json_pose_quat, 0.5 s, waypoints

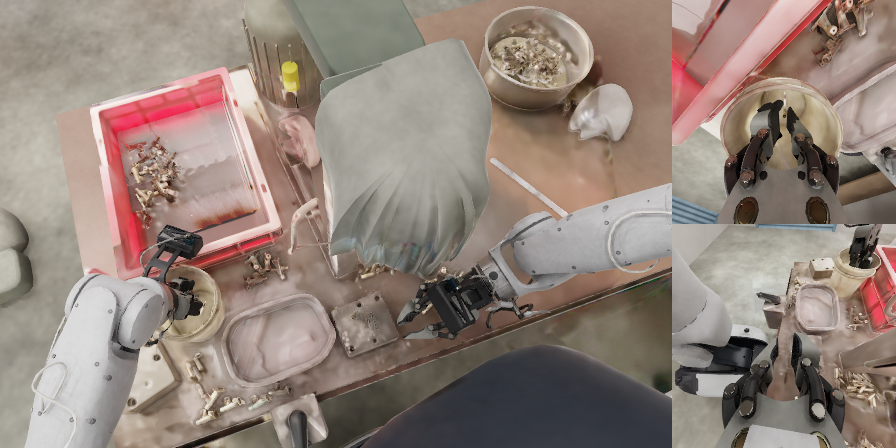R 276 -118 172, 0 92 -39, 100 0 -1, 18. L 508 185 85, 22 -22 -95, -71 -71 0, 4. Camera 203 42 937, 34 -17 -92, -45 -89 0
{"right": {"position": [0.276, -0.118, 0.172], "rotation": [0.391, -0.592, -0.588, -0.389], "gripper": 0.018}, "left": {"position": [0.508, 0.185, 0.085], "rotation": [0.061, 0.912, -0.379, 0.147], "gripper": 0.004}}

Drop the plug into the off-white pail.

{"right": {"gripper": 0.019}, "left": {"position": [0.508, 0.186, 0.085], "rotation": [0.060, 0.912, -0.377, 0.147], "gripper": 0.018}}
